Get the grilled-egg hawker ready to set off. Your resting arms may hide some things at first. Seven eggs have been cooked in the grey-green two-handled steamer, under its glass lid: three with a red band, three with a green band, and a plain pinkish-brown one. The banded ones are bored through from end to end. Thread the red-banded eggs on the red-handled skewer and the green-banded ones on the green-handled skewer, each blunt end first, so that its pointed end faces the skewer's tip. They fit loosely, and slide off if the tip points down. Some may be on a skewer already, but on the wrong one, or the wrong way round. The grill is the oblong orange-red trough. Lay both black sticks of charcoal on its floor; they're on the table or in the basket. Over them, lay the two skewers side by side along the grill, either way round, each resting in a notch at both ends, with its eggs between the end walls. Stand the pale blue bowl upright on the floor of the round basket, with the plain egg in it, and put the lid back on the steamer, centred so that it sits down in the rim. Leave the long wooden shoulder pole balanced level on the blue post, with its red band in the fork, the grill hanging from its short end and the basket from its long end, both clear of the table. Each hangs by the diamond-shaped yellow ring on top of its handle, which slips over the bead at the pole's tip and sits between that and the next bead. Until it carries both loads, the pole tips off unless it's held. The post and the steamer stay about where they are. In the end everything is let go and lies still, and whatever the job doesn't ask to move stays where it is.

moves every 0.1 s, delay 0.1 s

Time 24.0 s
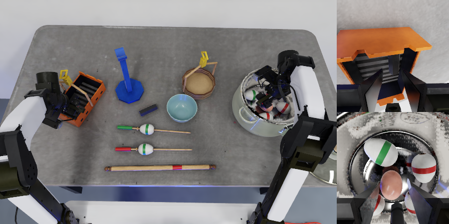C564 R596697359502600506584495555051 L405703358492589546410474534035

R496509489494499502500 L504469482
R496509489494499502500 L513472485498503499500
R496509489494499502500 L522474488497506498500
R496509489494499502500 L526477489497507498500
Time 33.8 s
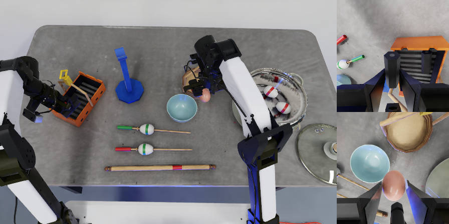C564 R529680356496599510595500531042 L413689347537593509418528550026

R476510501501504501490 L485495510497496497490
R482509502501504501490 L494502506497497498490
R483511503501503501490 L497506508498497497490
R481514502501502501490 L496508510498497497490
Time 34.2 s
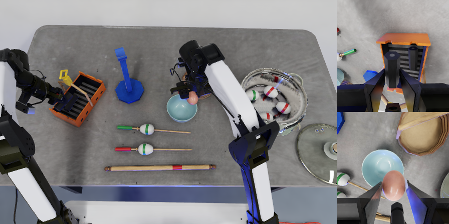C564 R521685356495599509596502527042 L408689352538592508416530546026

R484511502501502501490 L497507508498497498490
R487509502 L497504505499497498490
R491506502 L498502502499498498490
R494505502 L500503501
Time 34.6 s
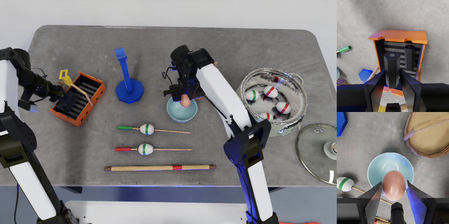C564 R516689356495599509597503526042 L406692355539592508416532543026

R497506502 L502505500
R498507502501501501490 L503506500
R498505503 L504505500
R498504503 L504505501
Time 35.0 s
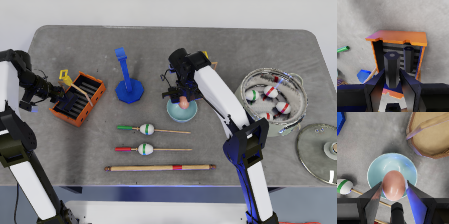C564 R515693356495600508597502525042 L407695355540591507416534542026

R498503503 L504502501
R498500502 L502500501
R498497502 L502497500
R499496502 L501496500
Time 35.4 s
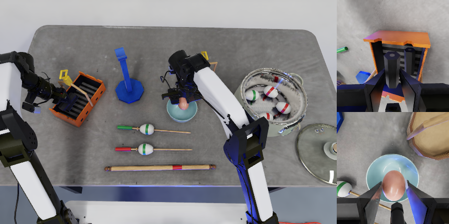C564 R515695356495600509597503525042 L407697355540591507416533542026

R499497502 L501496500
R499497502 L501496500
R499497502 L502497499
R499497501 L502497499
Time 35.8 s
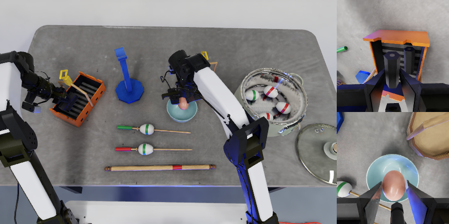C564 R515695356495599509597503525042 L407697356540591507416533542026

R499497501 L501497499
R499496502 L501497499
R498496502 L501497499
R499496502 L501496500
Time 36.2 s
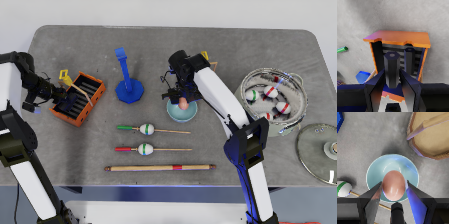C564 R515694356495599509597503525042 L407697355540591507416533542026

R499498501 L501496500
R499498501 L501497499
R499498501 L501498499
R499498501 L501497499
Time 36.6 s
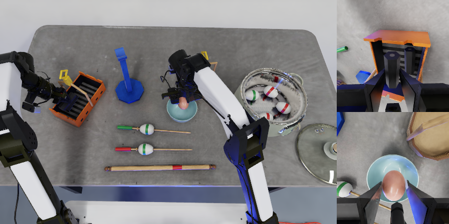C564 R515694356495599509597503525042 L407696355540591508416533542026

R499498501 L501497500
R499498501 L501497500
R499498501 L501498499
R499498501 L501498499
R499498501 L501498499
L501498499
L501498499
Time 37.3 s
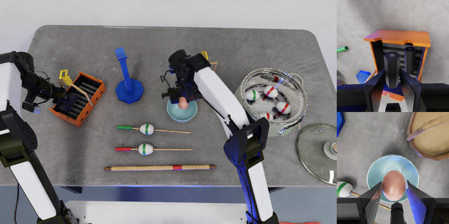C564 R515694356495599510597503525042 L407696355540591508416533542026

L501497500
L501497500
L500498499
hold
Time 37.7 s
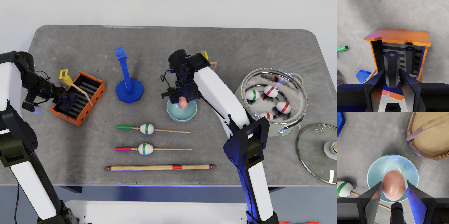C564 R515694356494599510597503525042 L408696356540591508416533542026

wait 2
R501511499 L505508500
R501521498 L509517501
R500518499 L507515503
R499515500 L506511504
R499514500 L505511503
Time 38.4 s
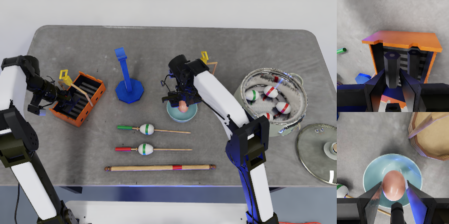C564 R515699355494599510597503525042 L410701355541591507416534542026

R500515500 L506511502
R500512500 L505509502
R500510501 L503507502
R500508500 L503506503
